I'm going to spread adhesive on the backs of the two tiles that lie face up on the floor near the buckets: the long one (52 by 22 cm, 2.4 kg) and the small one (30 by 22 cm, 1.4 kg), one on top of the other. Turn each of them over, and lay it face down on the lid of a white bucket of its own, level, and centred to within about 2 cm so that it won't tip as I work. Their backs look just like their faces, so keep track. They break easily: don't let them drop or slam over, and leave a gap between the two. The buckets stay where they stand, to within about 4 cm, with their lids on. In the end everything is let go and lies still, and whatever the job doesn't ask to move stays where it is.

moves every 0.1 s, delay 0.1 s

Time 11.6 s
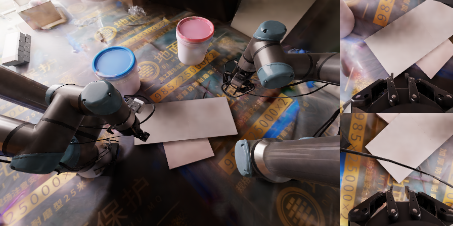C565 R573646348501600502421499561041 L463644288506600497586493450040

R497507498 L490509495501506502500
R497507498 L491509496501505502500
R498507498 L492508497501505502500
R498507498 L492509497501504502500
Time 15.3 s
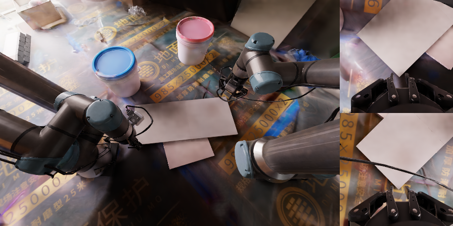C565 R571656347500600500423500564041 L455656285499600499577501436040

R502510501 L500509497
R502509500 L500508498
R501509500 L500508499
R501508500 L500507499
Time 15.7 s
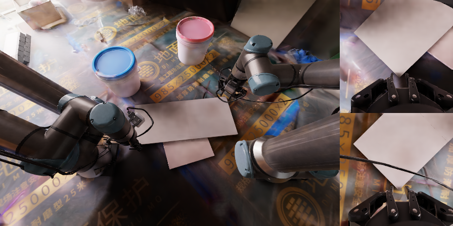C565 R571659348500600500423500564041 L455659284497600499577502436040

R501508500 L500507500
R501507499 L500506500
R501507499 L500506500
R501506499 L500505500
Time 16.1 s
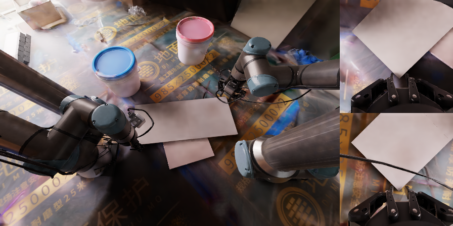C565 R571660348500600500423500564041 L455660284497600499577502436040

R501506499 L500505500
R500505499 L500504500
R500504499 L501503500
R499503498 L502502501
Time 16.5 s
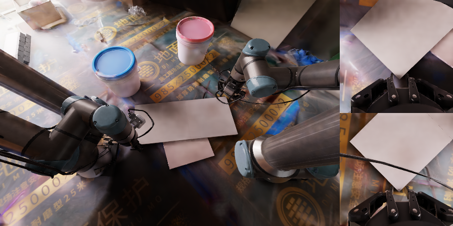C565 R571661348500600500423500564041 L455661284497600499577502436040

R499502497 L502501502
R499501497 L502500502
R498501497 L502500502
R498501497 L503499501
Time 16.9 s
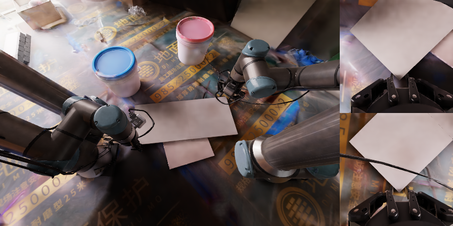C565 R571662347500600499423500564041 L455662285497600499577502436040

R498501496 L503498501
R498501496 L504498501
R498501496 L504498501
R498500497 L504498501
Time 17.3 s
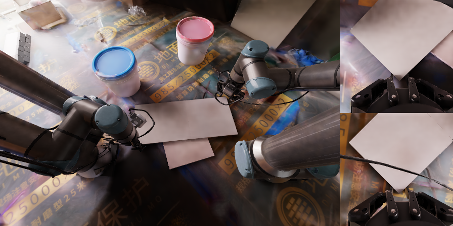C565 R570662346500600499423500564041 L455662285497600499577502436040

R498500498 L504498501
R498500498 L503498501
R498500498 L503498501
R498501498 L503498500
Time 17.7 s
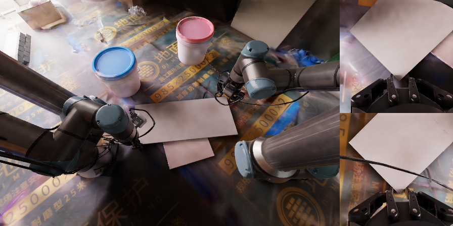C565 R570662346500600500423500564041 L455662285496600499577503436040

R498501498 L504498500
R498501498 L504498500
R498501498 L504498500
R498501498 L504498500
R498501498 L504497500
R498501498 L503497500
R498501498 L503497500
R498501498 L503497500
R498501498 L504498500
R499501498 L504498500
R499501498 L504498500
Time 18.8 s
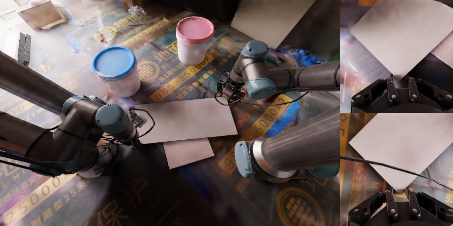C565 R570662346500600500423500564041 L455662285496600499577503436040

R499501498 L504498500
R499501498 L504497500
R498501497500500500495 L504497500500500499495
R498501497500500500495 L504497500500500499495
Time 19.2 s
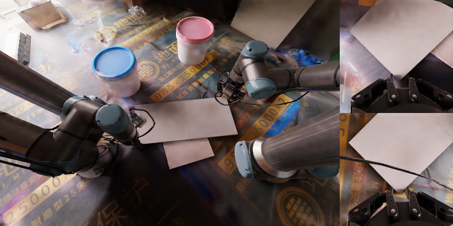C565 R570662346500600500423500564041 L455662285496600499577503436040

R498501497500500500493 L504497500500500499493
R498501497 L505497500
R497501496499500501494 L505496500
R496501495499500501495 L506496500
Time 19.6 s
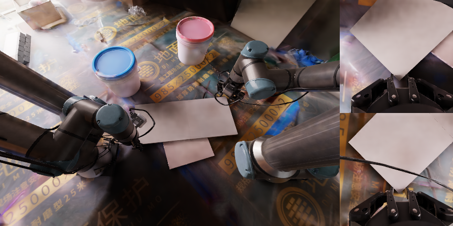C565 R571662347501600500423500564039 L455662285496600499577503436039

R496500495499499501495 L506495500
R496499495499499501495 L506494500
R496494496 L506490500
R496490496 L506485500
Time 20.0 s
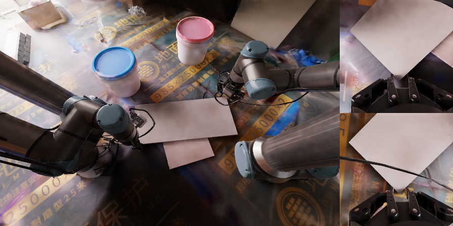C565 R571662346501600500423501564038 L455662285495600499577503436039

R496491497 L506486500
R496493497 L507488500
R496495498 L507491501
R500500500500500500490 L500500500500500500500
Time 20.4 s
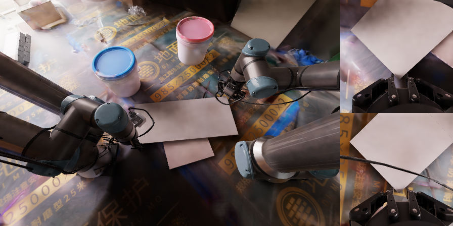C565 R571660346501600500423501563037 L454660285495600499577503436035

R500500500 L500500500
R502501501 L502504500
R502506501 L502504500
R501506500500500500504 L502504500
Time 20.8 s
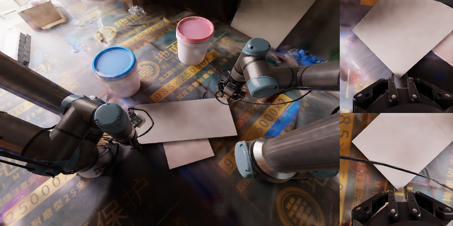C565 R571660346501600500423501564029 L454661285494600499577504437034

R500511500500500500506 L502507500
R500510499500500500506 L501505500
R500508499500500500506 L501510500
R500505499 L501508500
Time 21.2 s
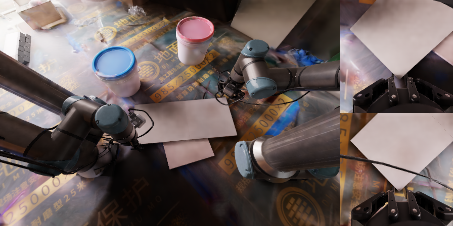C565 R571662346501600500423501564033 L454662284494600499577504436034

R500503499 L501506500
L500504500
L500504500
L501504500
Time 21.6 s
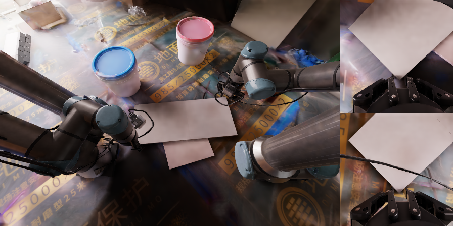C565 R571662346501600500423501564034 L454663284495600499577503436034

L500504501
L500504501
L501504500
L499504501
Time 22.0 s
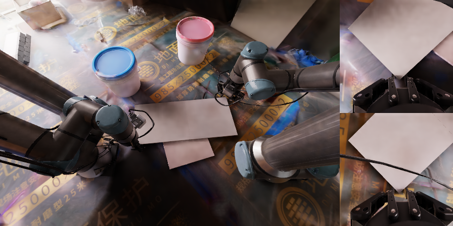C565 R571663346501600500423501564034 L454663284495600498577503436034

L499504501
L500504501
L499504501
L499504501
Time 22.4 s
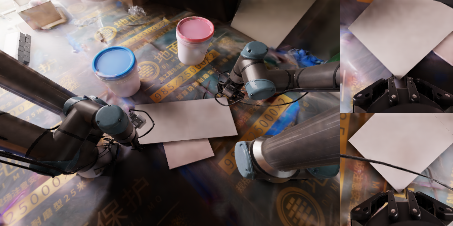C565 R571663346501600500423501564034 L454663284495600498577503436034

L499504501
L499504502
L499504502
L499504501
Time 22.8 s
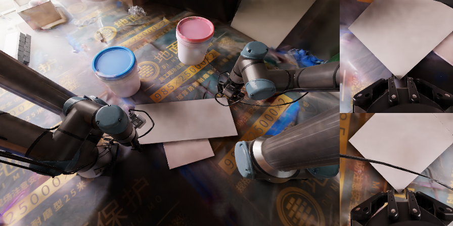C565 R571663346501600500423501564034 L454663284495600498577502437034

L499504502
L499504502
L499504502
L499504501
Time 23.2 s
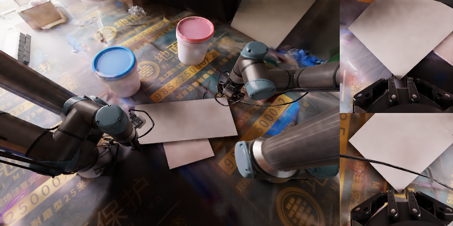C565 R571663346501600500423501564034 L454663284495600498577503436034

L500504501
L499504501
L499504501
L500504501
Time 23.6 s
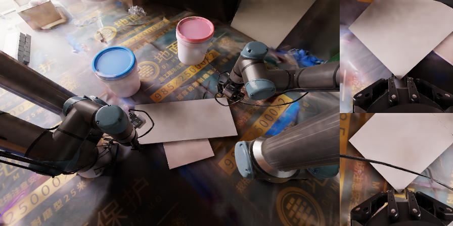C565 R571663346501600500423501564034 L454663284495600498577503436034

L499504502
L499504502
L499504502
L499504502
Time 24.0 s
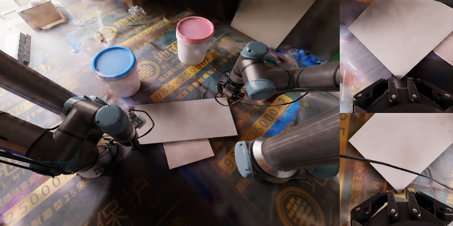C565 R571663346501600500423501564034 L454663284495600498577502436034

L499504502
L499504502
L499504502
L500504501
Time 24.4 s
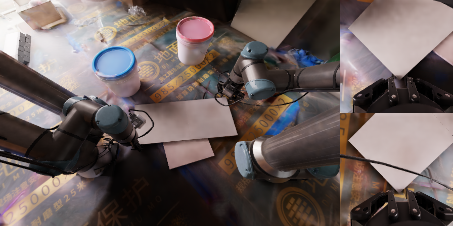C565 R571663346501600500423501564034 L454663284495600498577502437034

L499504502
L499504502
L500504501
L499504502
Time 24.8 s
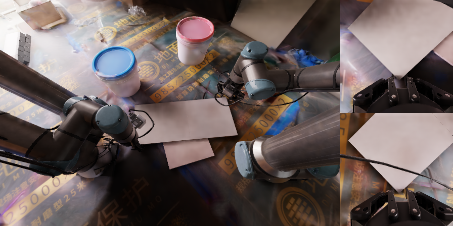C565 R571663346501600500423501564034 L454663284495600498577502437034

L499504502
L500504502
L499504502
L499504502
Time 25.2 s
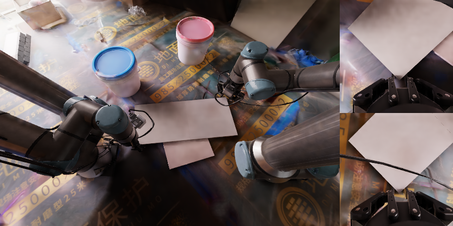C565 R571663346501600500423501564034 L454663284495600498577502437034

L500504502
L499504502
L499504502
L500504502
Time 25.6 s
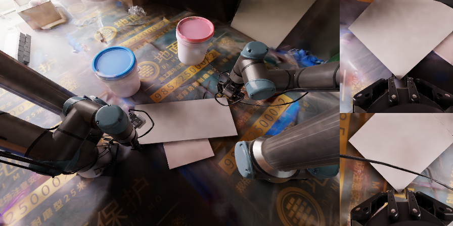C565 R571663346501600500423501564034 L454663284495600498577502437034

L499504502
L499504502
L500504502
L499504502
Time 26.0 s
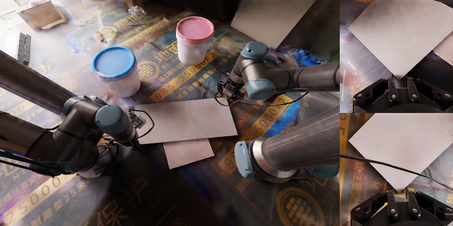C565 R571663346501600500423501564034 L454663284495600498577502437034

L499504502
L499504502
L499504502
L499504502
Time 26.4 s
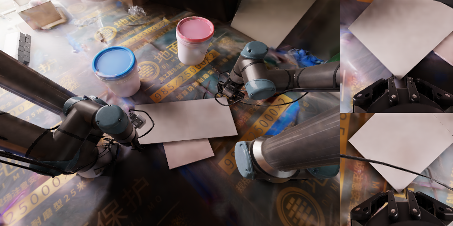C565 R571663346501600500423501564034 L454663284495600498577502437034

L500504502
L499504502
L498504502
L499504502
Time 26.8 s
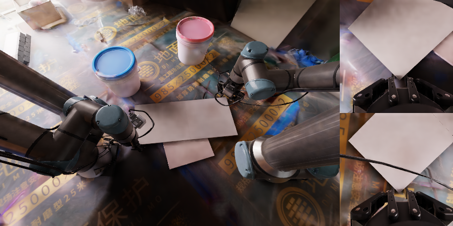C565 R571662346501600500423501564034 L454663284495600498577502437034

L498504502
L498504502
L499504502
L499504502
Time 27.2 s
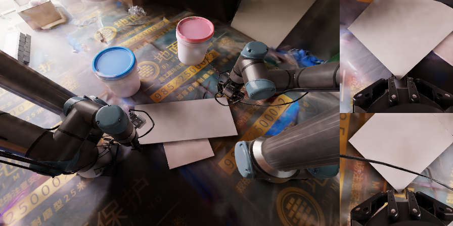C565 R571662346501600500423501564034 L454663284496600498577502437034

L498504502
L499504502
L498504502
L499504502
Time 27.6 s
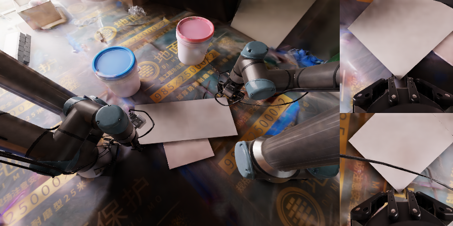C565 R571663346501600500423501564034 L454663284495600498577502437034

L499504502
L499504502
L499504502
L499504502
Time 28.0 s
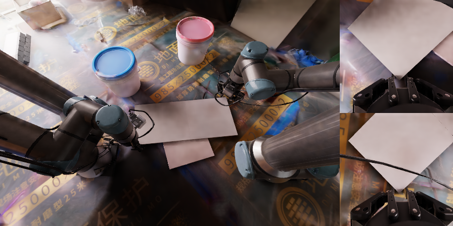C565 R571663346501600500423501564034 L454663284496600498577502437034

L499504502
L499504502
L499504502
L498504502
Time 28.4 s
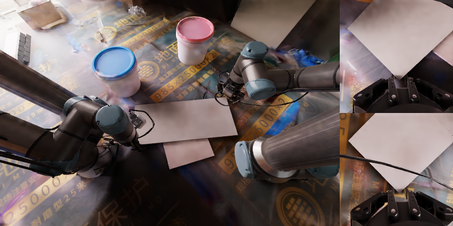C565 R571663346501600500423501564034 L454663284495600498577502437034

L499504502
L498504502
L498504502
L499504502
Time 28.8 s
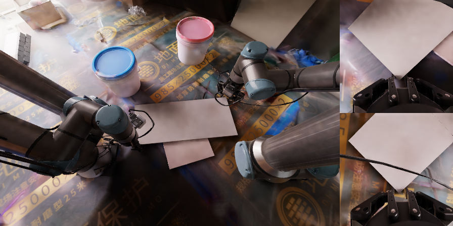C565 R571663346501600500423501564034 L454663284495600498577502437034

L499504502
L498504502
L499504502
L498504502
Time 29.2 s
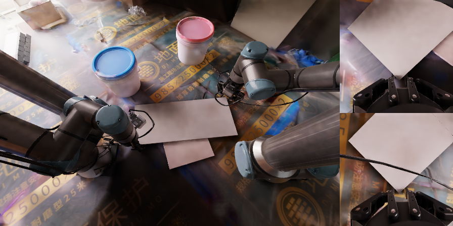C565 R571663346501600500423501564034 L454663284496600498577502437034

L498504502
L499504502
L499504502
L498504502
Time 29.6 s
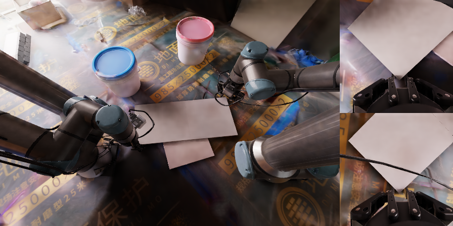C565 R571663346501600500423501564034 L454663284496600498577502437034

L499504502
L499504502
L499504502
L499504502
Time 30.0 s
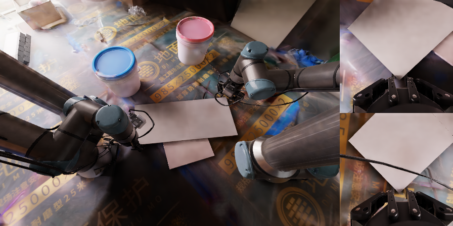C565 R571663346501600500423501564034 L454663284495600498577502437034

L499504502
L499504502
L499504502
L499504502
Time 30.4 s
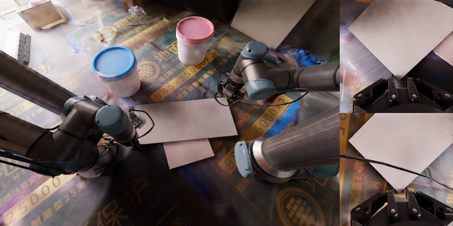C565 R571663346501600500423501564034 L454663284495600498577502437034

L499504502
L500504501
L499504502
L499504502
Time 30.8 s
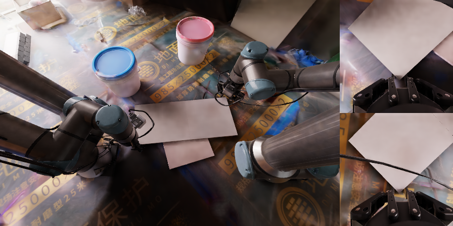C565 R571663346501600500423501564034 L454663284495600498577503437034

L500504501
L499504502
L499504502
L500504502
